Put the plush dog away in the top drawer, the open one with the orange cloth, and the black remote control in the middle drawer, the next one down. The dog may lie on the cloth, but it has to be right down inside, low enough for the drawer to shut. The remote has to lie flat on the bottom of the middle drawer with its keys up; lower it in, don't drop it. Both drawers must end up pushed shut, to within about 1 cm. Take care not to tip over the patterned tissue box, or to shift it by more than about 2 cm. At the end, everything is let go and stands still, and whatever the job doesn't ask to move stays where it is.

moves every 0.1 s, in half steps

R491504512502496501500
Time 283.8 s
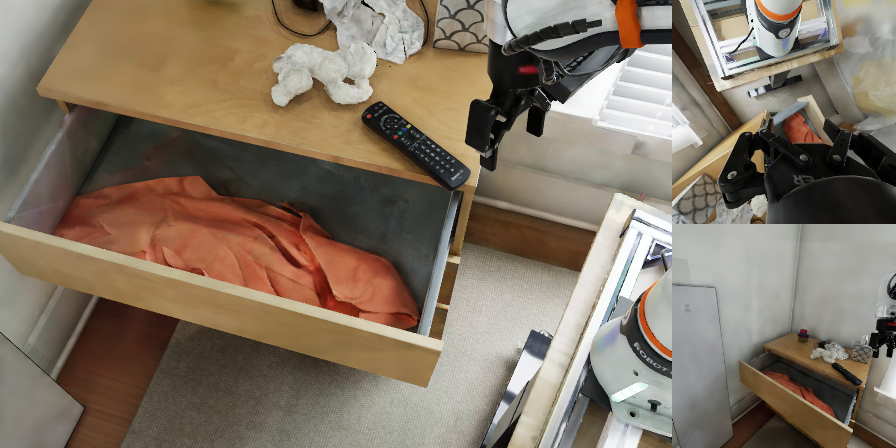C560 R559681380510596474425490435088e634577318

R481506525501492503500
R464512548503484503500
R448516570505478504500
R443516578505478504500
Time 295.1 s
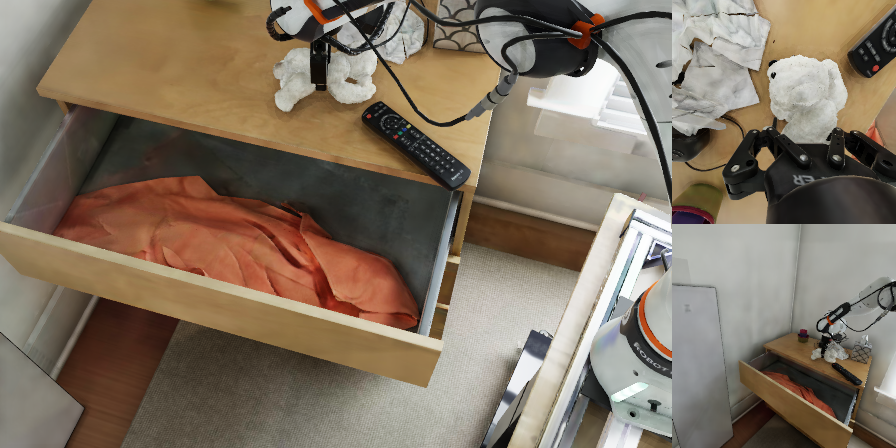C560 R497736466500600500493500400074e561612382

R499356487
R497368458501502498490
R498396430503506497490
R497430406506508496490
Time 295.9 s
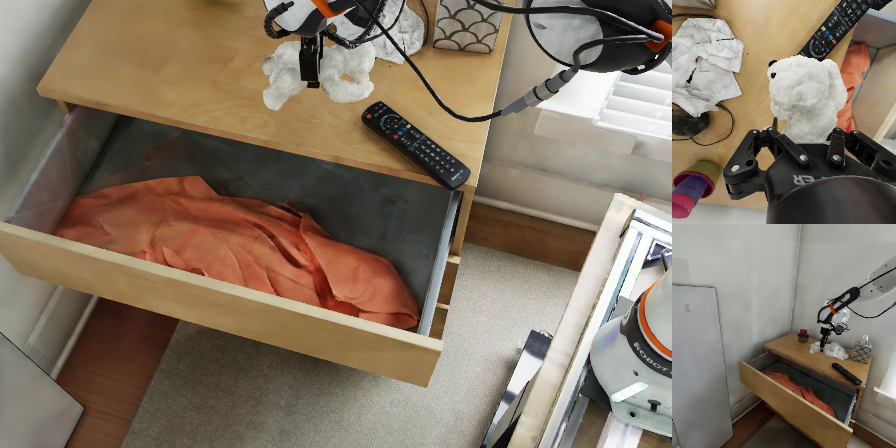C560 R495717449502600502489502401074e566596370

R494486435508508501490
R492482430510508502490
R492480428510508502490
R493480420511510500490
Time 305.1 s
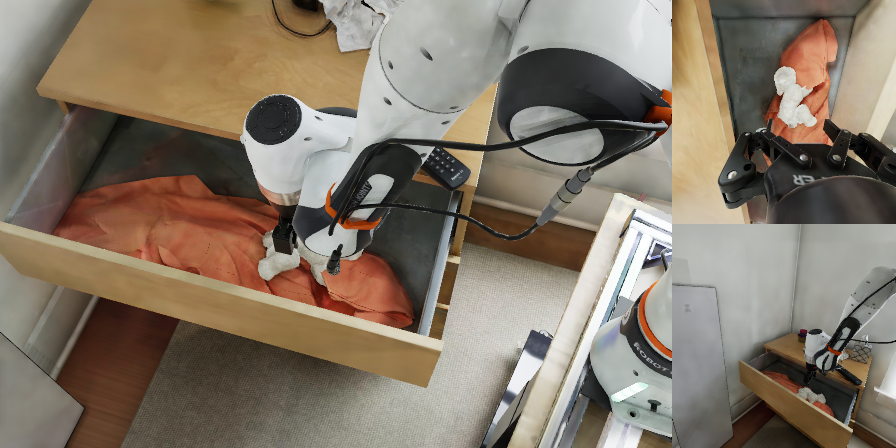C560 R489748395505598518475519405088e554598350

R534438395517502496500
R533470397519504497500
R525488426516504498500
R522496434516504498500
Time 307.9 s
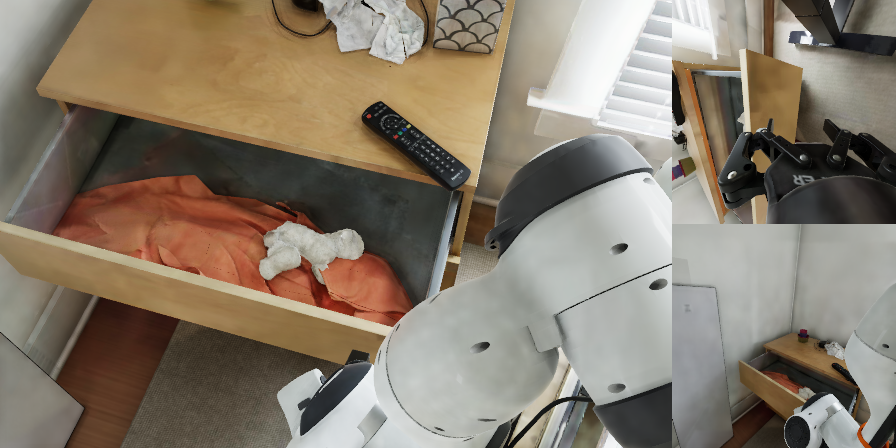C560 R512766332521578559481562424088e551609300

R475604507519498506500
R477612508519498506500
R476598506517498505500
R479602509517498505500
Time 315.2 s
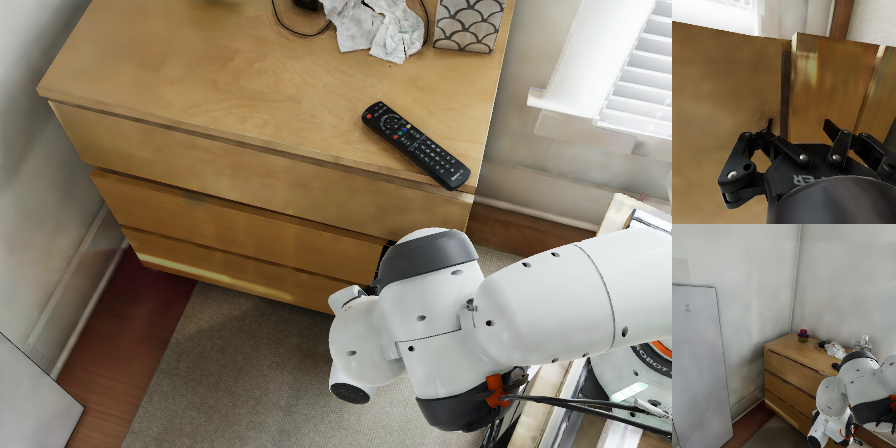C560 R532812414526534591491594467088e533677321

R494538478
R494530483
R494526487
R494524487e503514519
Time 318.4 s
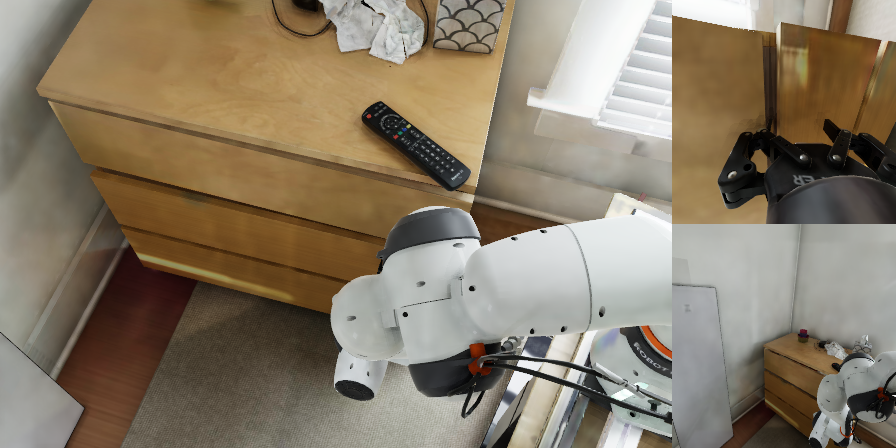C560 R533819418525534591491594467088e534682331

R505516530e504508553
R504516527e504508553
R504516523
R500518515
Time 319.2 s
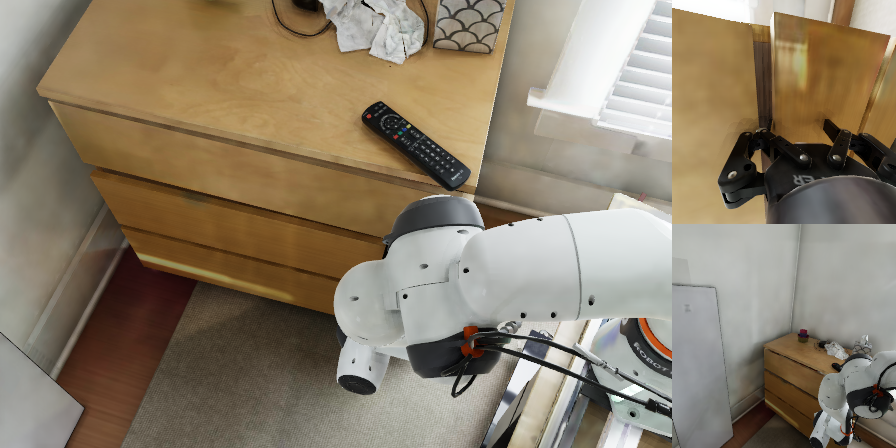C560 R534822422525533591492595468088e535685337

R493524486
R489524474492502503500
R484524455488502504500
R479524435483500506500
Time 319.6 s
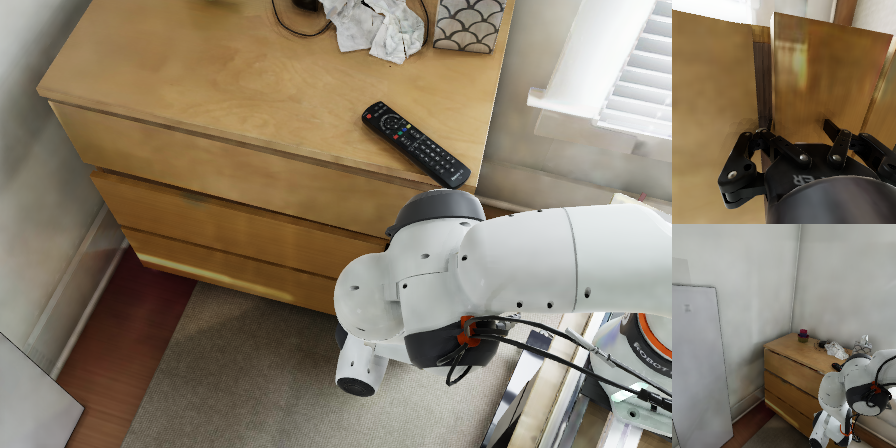C560 R534822421526531591492595470088e535685339

R472524413475500507500e487462516
R467524399468500509500e483448517
R463522382461500510500
R461522372456502513500
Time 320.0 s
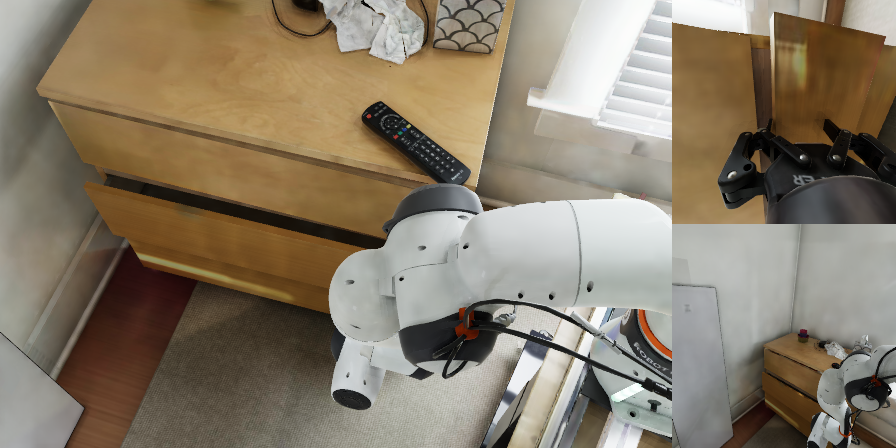C560 R531822412525537589490593464088e534680338

R467522390459500511500
R466520387457500511500
R466520385454498512500
R468520397457498511500
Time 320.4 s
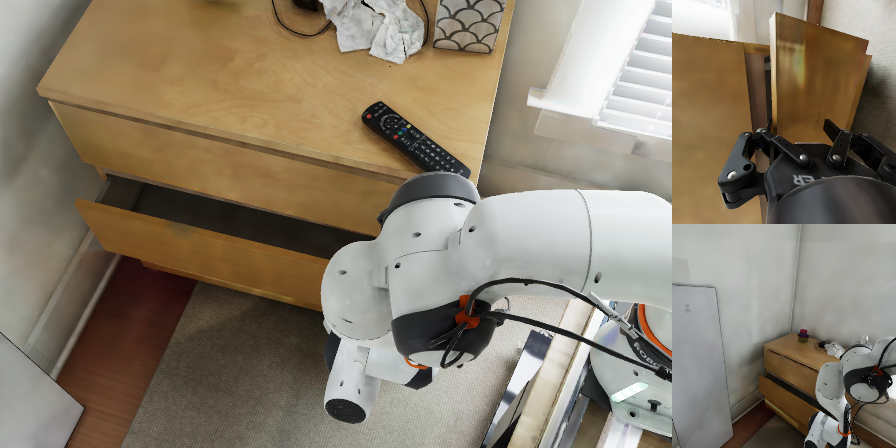C560 R528822400524548584487588454088e532673338

R467518388454498512500
R464518380454500512500
R467518388456500513500
R464518380456500513500
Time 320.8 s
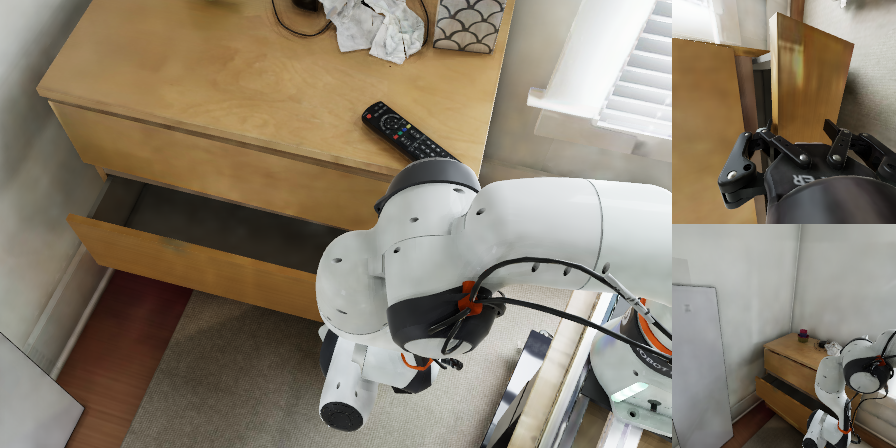C560 R525821390522559578484581443088e530666338

R465516374457498511500
R465516378459498511500
R463516371459498511500
R462514368459498511500
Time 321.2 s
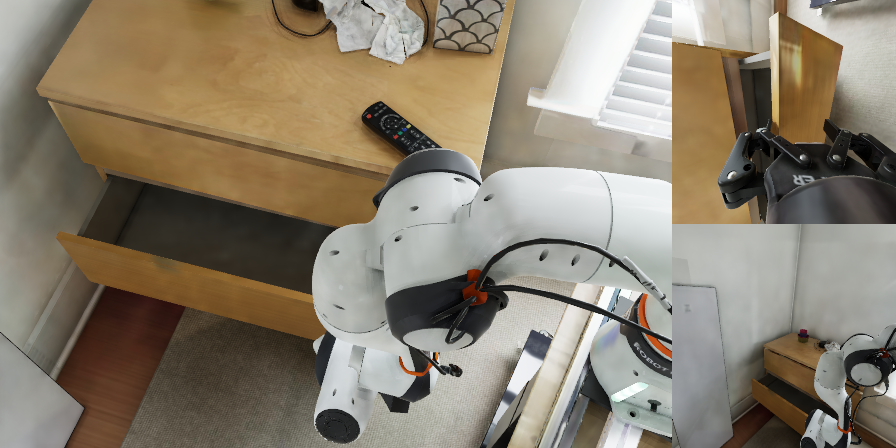C560 R521821378520568571481573435088e529661337

R464514376461498510500
R463514371459498511500
R464512369459498511500
R469512384461498510500
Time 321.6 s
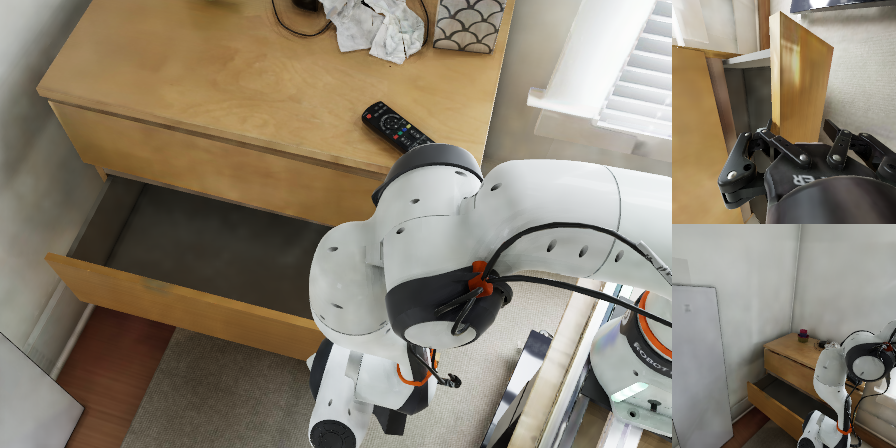C560 R517821364518576563479565427088e529657336

R470512391464498509500
R473510396466500510500
R477492411468500509500
R480472421469500507500
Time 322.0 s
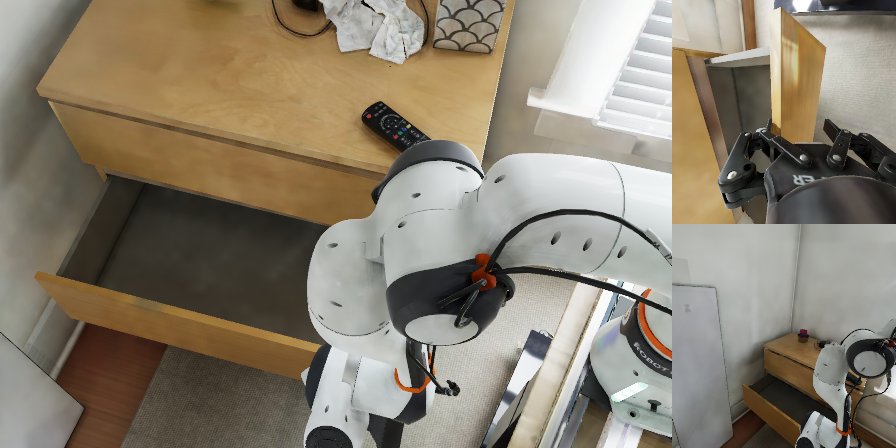C560 R514821354516582555477557421088e529655337

R486444438474498507500
R492418456476498506500
R497424471483498504500
R499436482488498504500
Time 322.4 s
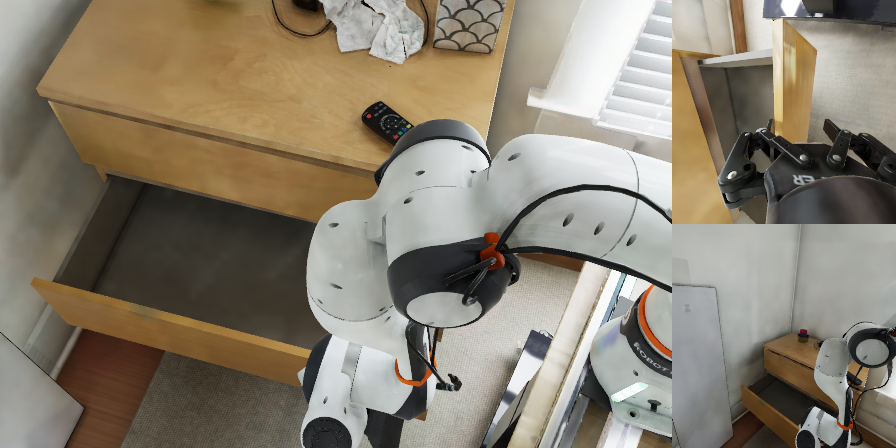C560 R512815349514586548475551417088e529649338

R503456488490496503500
R504472489491496501500
R504480489491496501500
R502482490493498501500
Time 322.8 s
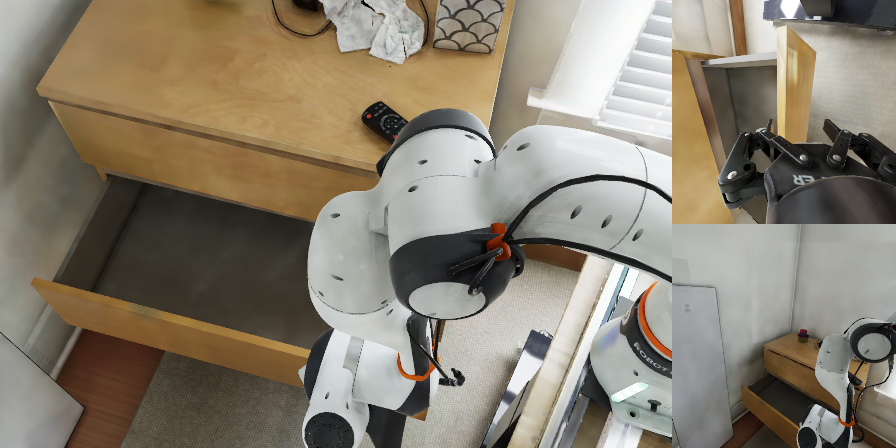C560 R513813348514587547476549416088e530645339

R500482494493498501500
R499484497
R498490499
R500496500
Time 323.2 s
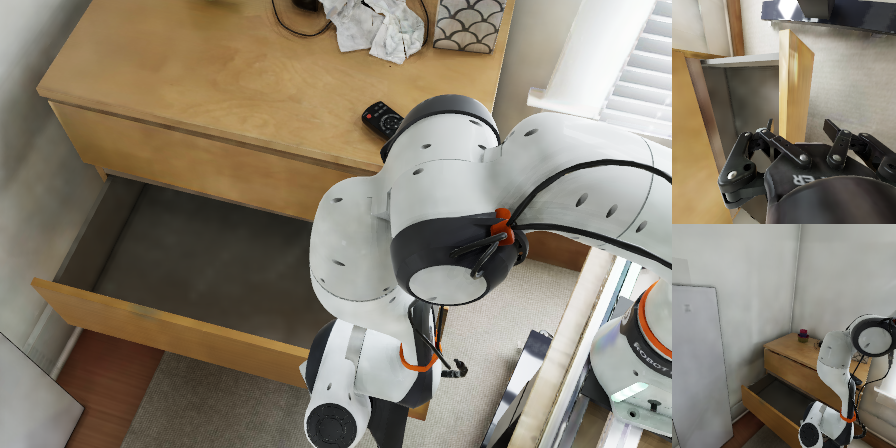C560 R513810348513589545476547415088e530643341

hold
R499504497
R498504499
R498504499
R497504501
R497504501
R497504501
R497504501
R497504501
R498470499
R498438499
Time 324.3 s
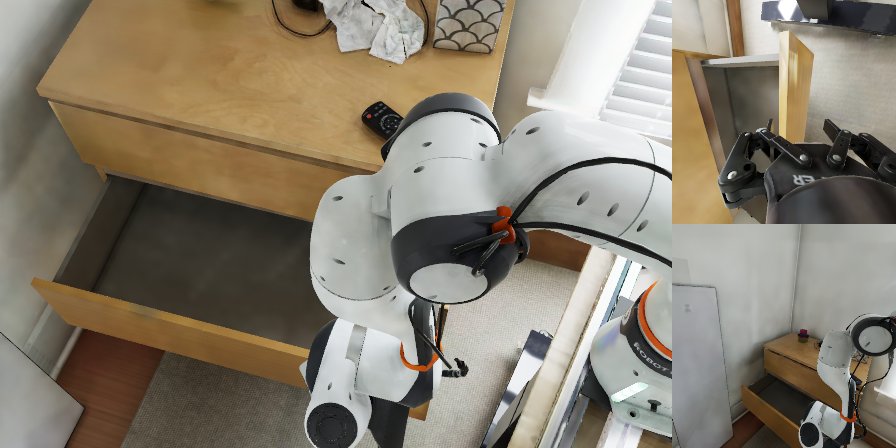C560 R513810347513589544476546415088e531640342

R502392512497502503500
R510352523492506503500
R524330546488510504500
R529364542488508502500
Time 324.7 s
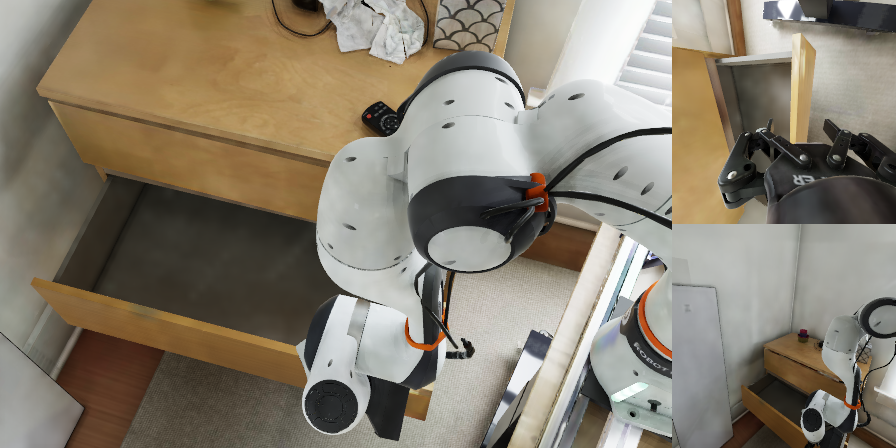C560 R511795350510590542473543414088e535627344

R539364552484508502500
R544364557480510501500
R545354565477510504500
R546340574476510506500
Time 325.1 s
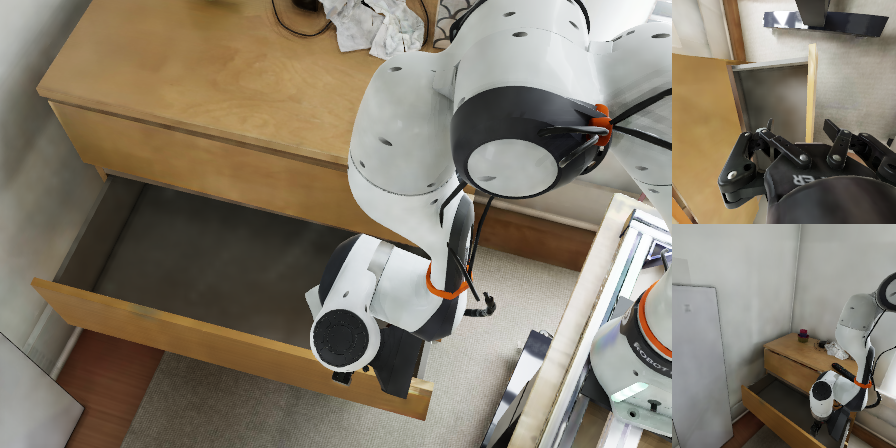C560 R514778359510594534467535412088e545611352

R539374554483508504500
R539372552485508505500
R541368549483508504500
R538356556481508505500
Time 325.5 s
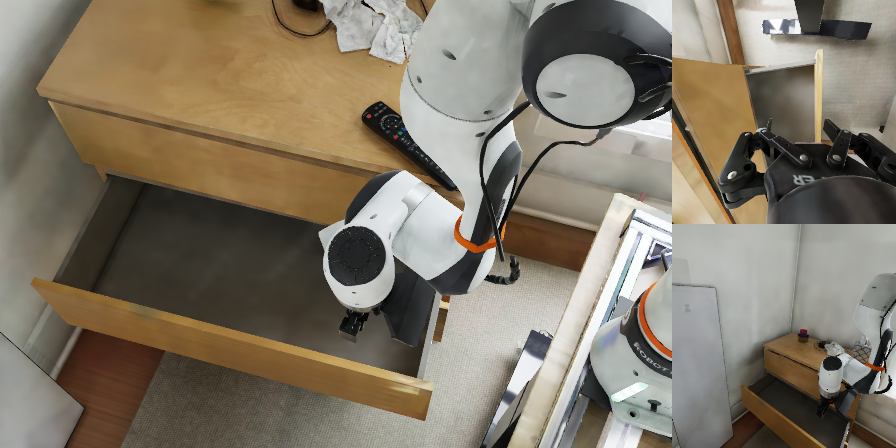C560 R517761368509596525461527412088e559596357

R540342568478508506500
R542336573479508509500
R547338577481508510500
R550342578483510510500
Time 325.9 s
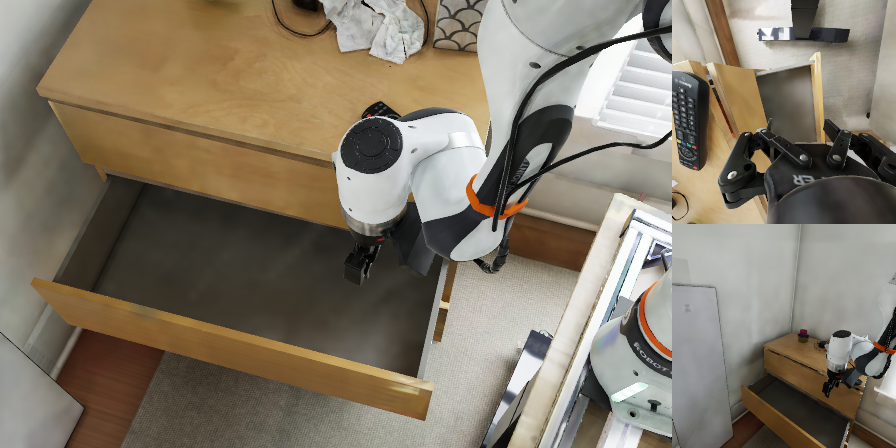C560 R519740380506599513453514413088e579582356

R556354587486512509500
R562362594486514507500
R562378603490516504500
R560390608490518504500
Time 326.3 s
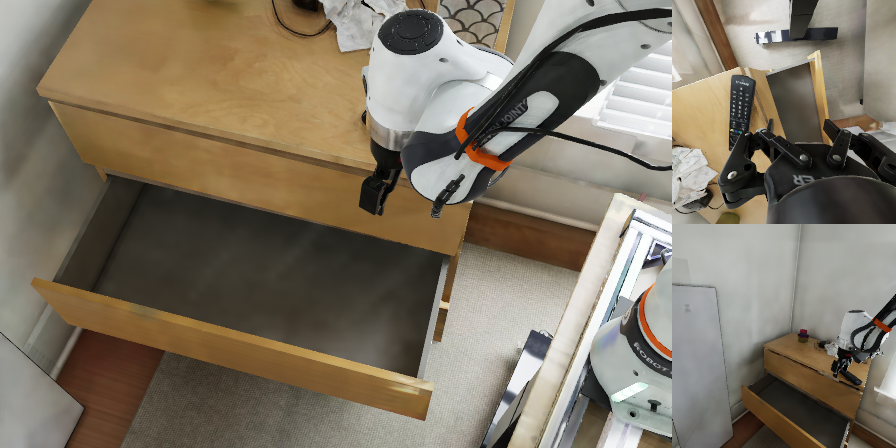C560 R526721396502600506444506417088e594575346

R553416603490520503500
R543436597490518503500
R532454586490518503500
R521468565491512501500
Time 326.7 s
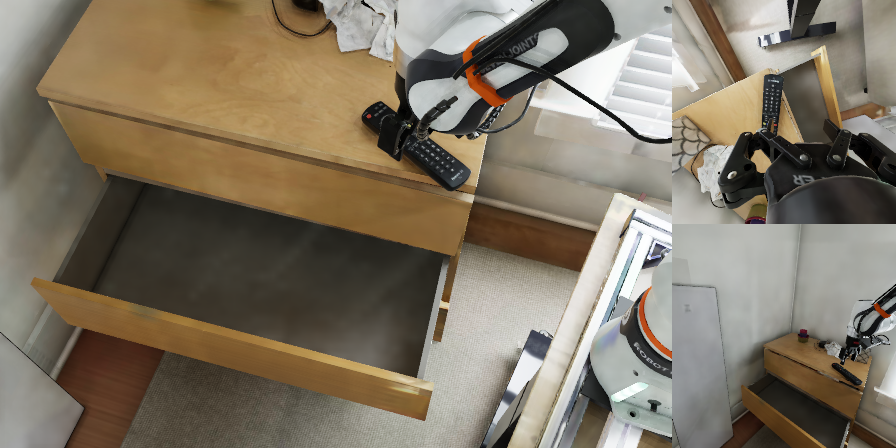C560 R533711411500600503435503424088e599574343

R516478556493512501500
R512484550494510500500
R510490545494508500500
R509494542492508499500
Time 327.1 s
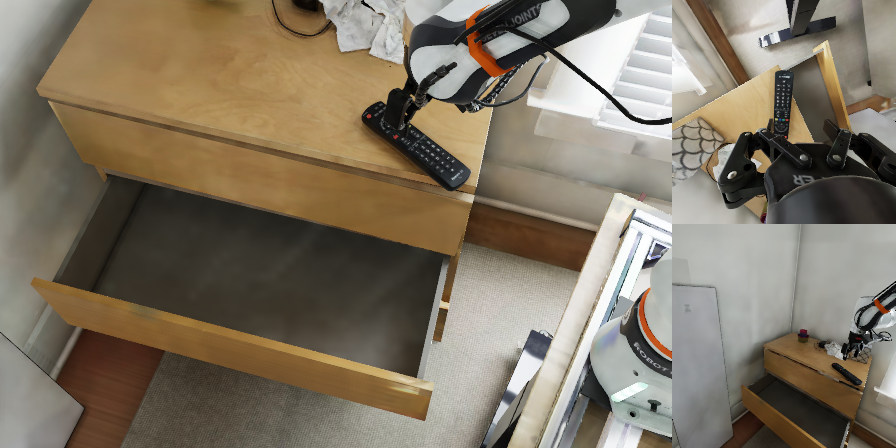C560 R535708418500600503431502428088e599574344

R507498537492506499500
R504498532494506500500
R504500527494504500500
R504498523494504500500
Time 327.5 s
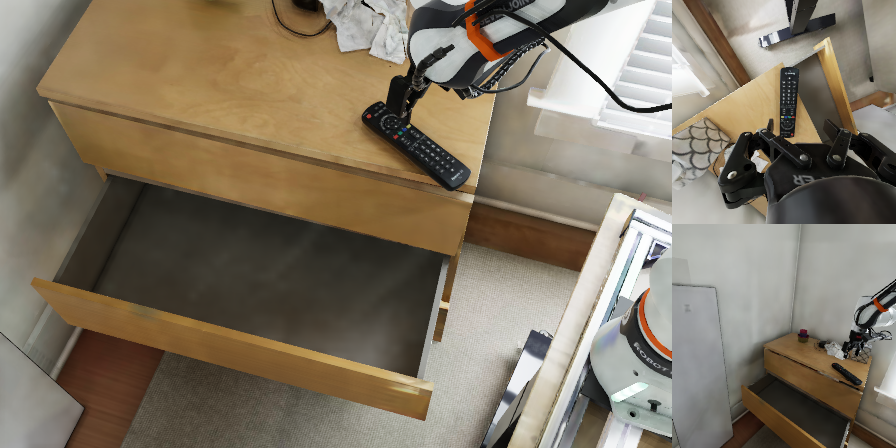C560 R536708422500600503428502430088e599574346

R504498523494504500500
R504498523494504500500
R503498519494502500500
R501500513494502500500
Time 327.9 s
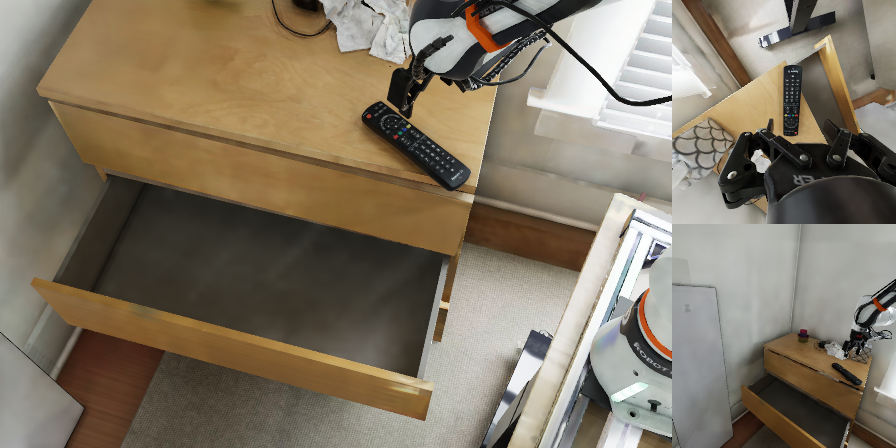C560 R537707425500600503427502432088e599574347

R499500508494500500500
R498500506494500500500
R499500504494500500500
R499500504494500500500
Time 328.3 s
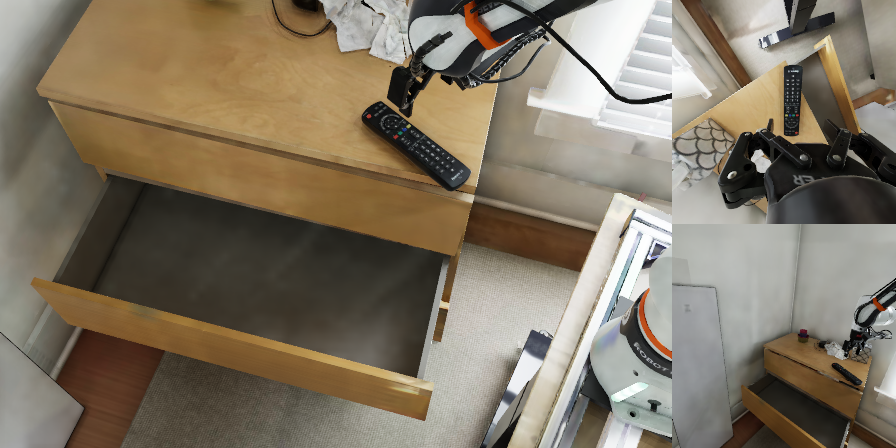C560 R537707425500600502427501432088e598574348

R499500504
R499500504
hold
hold
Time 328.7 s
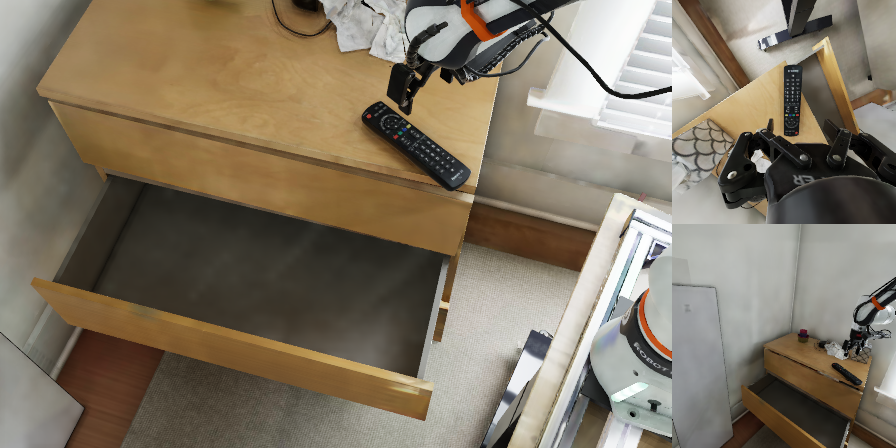C560 R537707426500600500427500432088e598575349

hold
hold
hold
R501526498500498500484
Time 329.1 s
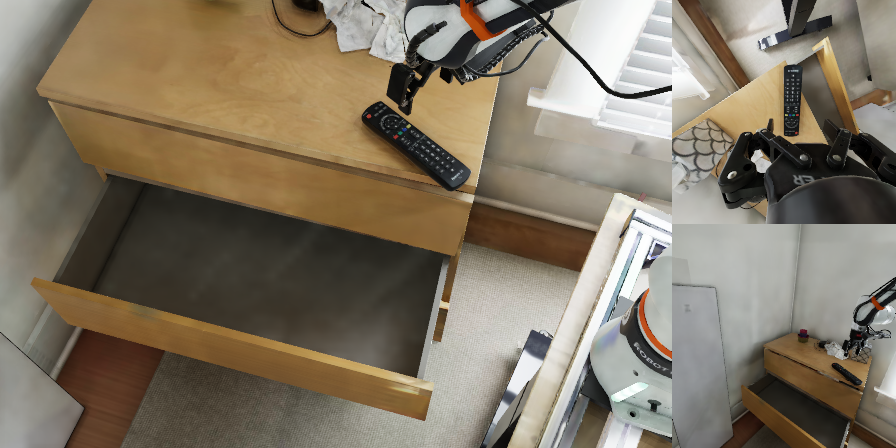C560 R537707426500600500427500432087e597575350

R501552498500498500484
R501580498502498501487
R499600502
R500606500
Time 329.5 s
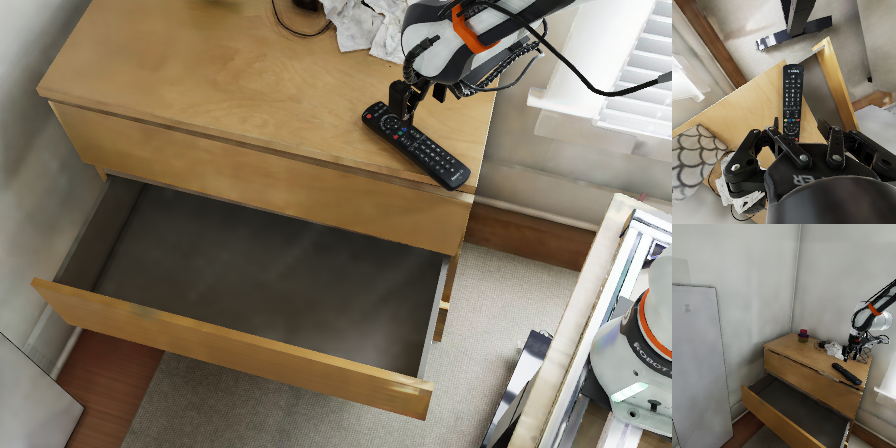C560 R537717425500600498427499431071e594577355

R502602501
R503588503
R504572506
R502554505506500500500
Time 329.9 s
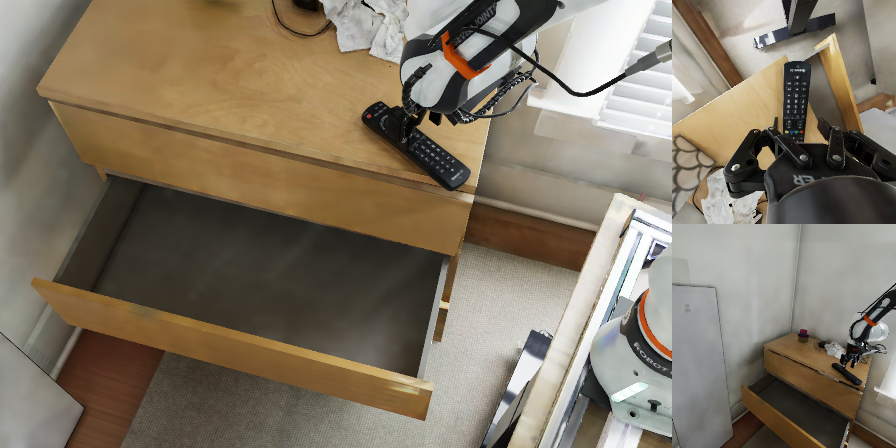C560 R537730425500600497428498431071e590581363

R500542504506500500500
R498534506506500500500
R497528507506500500500
R497526507506502500500
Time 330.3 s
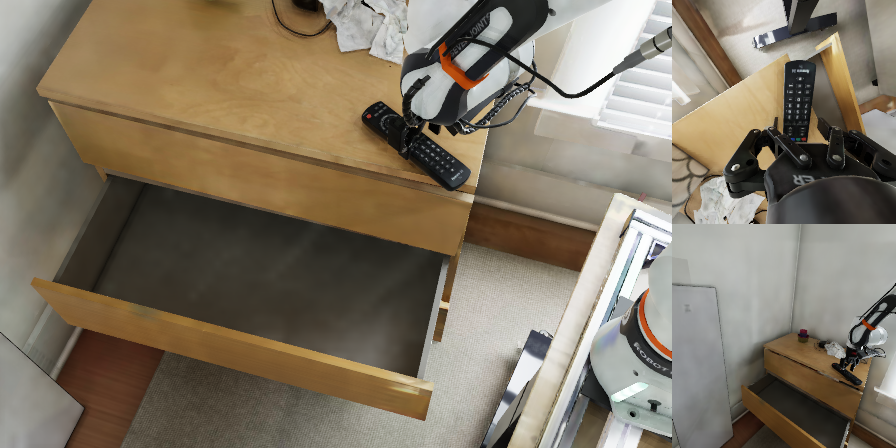C560 R538735425500600497429498430071e588583367

R496524509506502500500
R496524509508502501500
R496524509508502501500
R497522507506502500500
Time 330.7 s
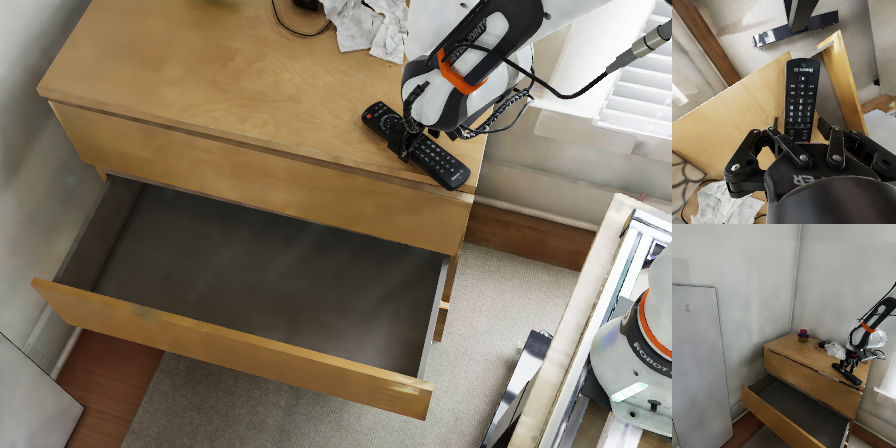C560 R538738425500600497428498430071e587585369

R495514507506502500500
R495508507506502500500
R494504509506502500500
R495502507506502500500
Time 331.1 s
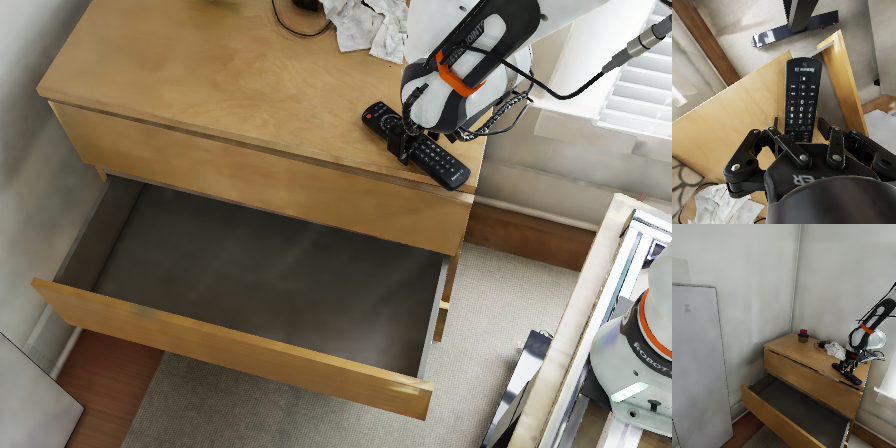C560 R538739425500600497428498430071e586585370

R495502507506502500500
R497502503506500500500
hold
hold
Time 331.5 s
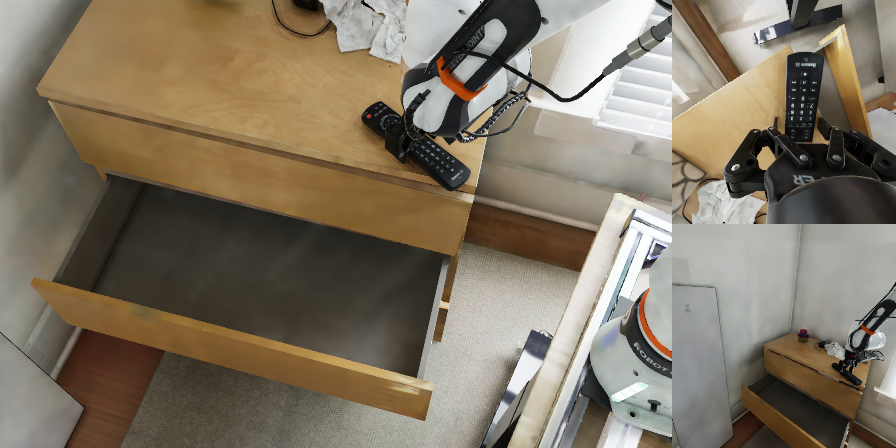C560 R537739426500600500428500430071e585586370

R501500496
R503500497
R505500498
R504500495
R503498497
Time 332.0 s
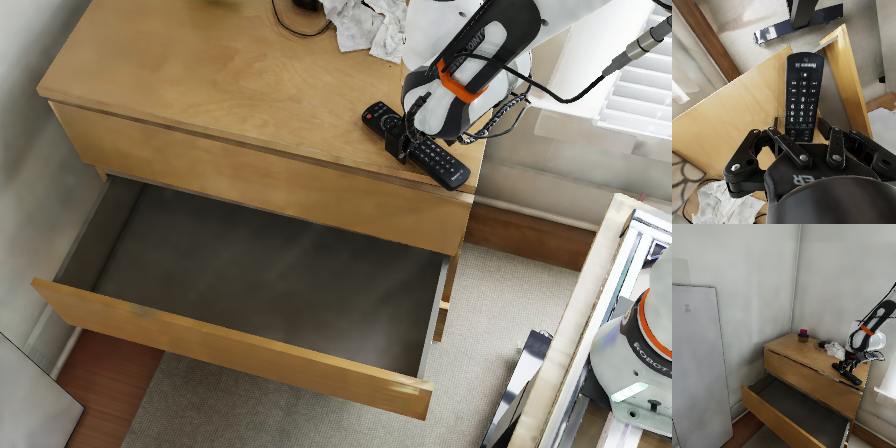C560 R537739426500600500428500430071e585586370

hold
hold
hold
R500496500500500500460
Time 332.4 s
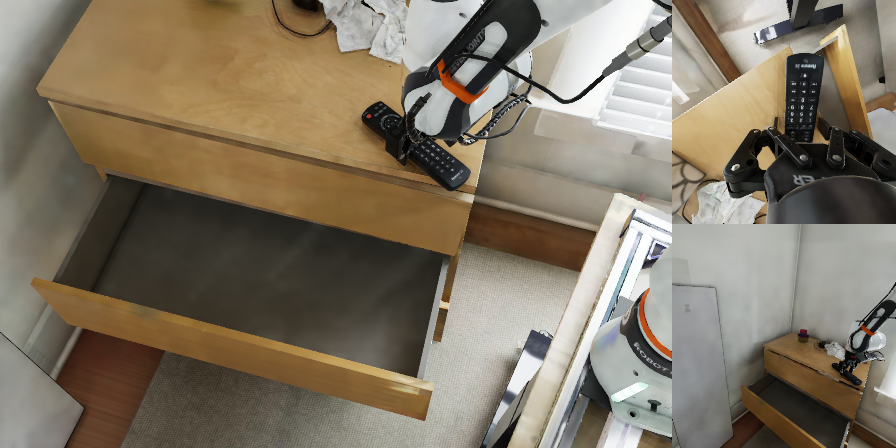C560 R537740426500600500428500430070e585586370

R500496500500500500460
R500496500500500500460
R500496500500500500460
R500496500500500500460
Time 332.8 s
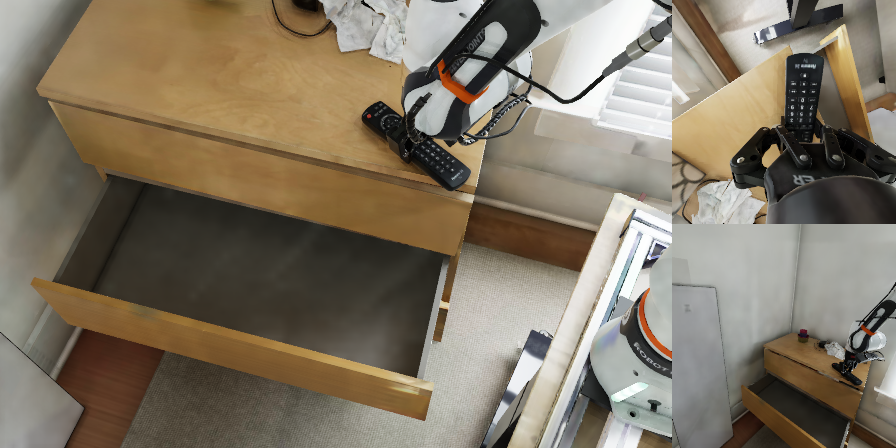C560 R537739426500600500428500430050e585586370

R500496500500500500460
R500496500500500500460
hold
hold
hold
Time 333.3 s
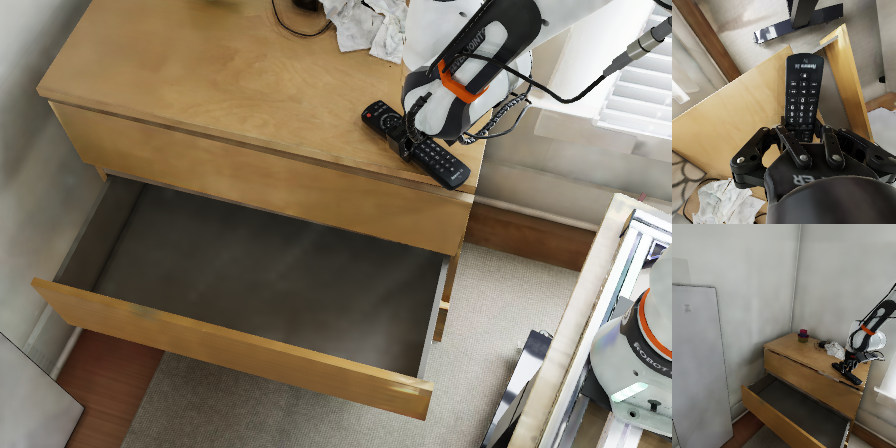C560 R537739426500600500428500430050e585585370

hold
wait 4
R501468498
R501436498
R480414470500490500490
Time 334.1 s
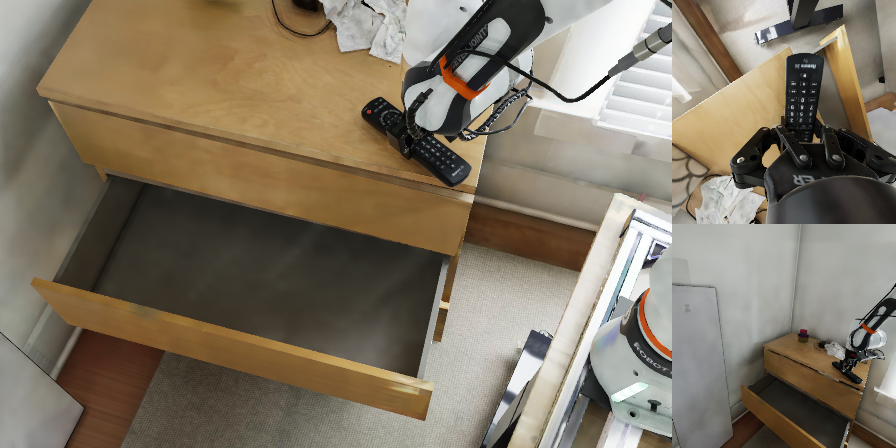C560 R537735426500600500429500430050e587584367

R460402445500482500490
R445426422498474499490
R441456412498470499490
R441482412497470501490
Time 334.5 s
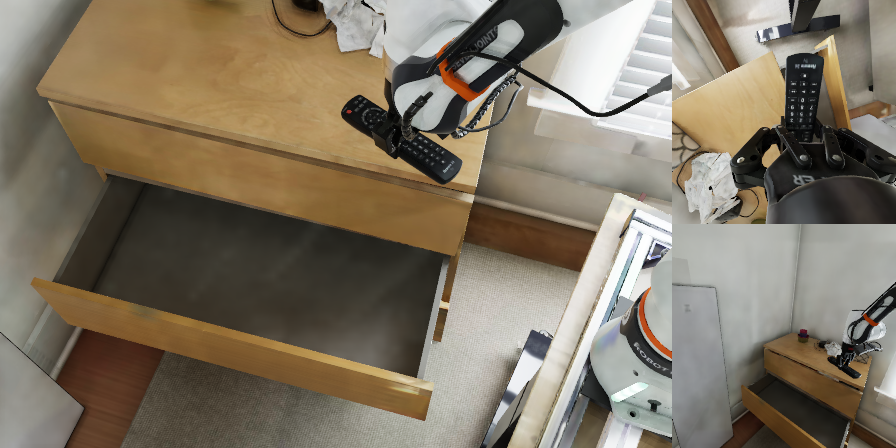C560 R528725416500600502437501422050e590579358

R458498433496476500490
R458504438496476500490
R453504440497474501490
R443502432497472501490
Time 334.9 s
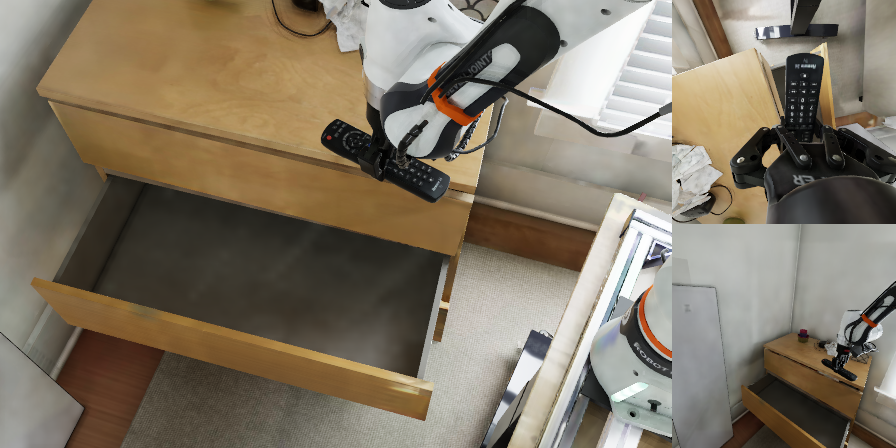C560 R522725406500600501447501415050e589578355

R450500443497476501490
R448508441498476499490
R448516441498474499490
R442526436498472499490
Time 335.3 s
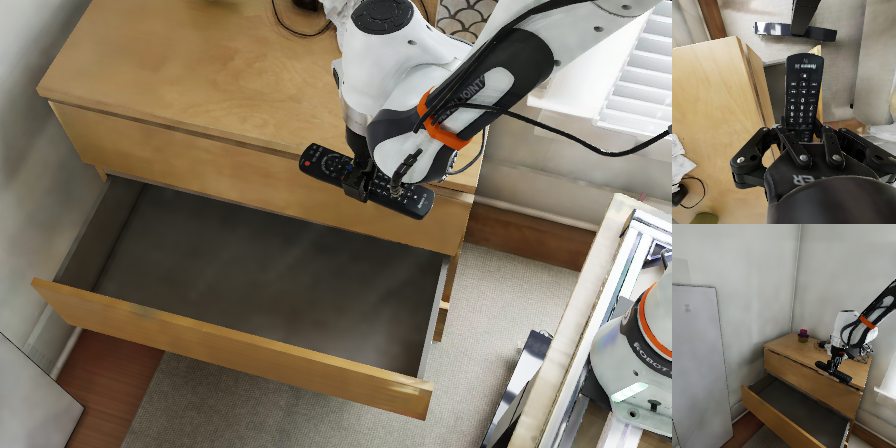C560 R515725397500600501457501410050e587578353

R450526448498476499490
R453548457497480501490
R451568465499482502490
R447586466499482504490
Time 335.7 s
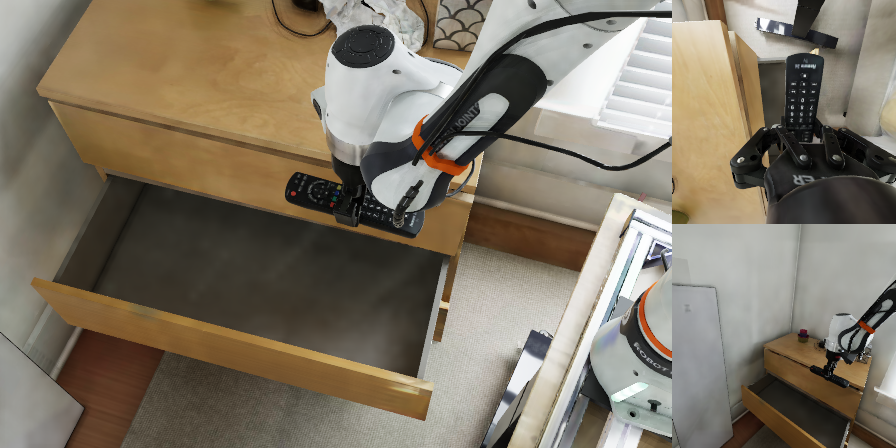C560 R511729388501600501468502405050e583580354

R450578474497488503490
R458588485497492503490
R463596500
R467608506
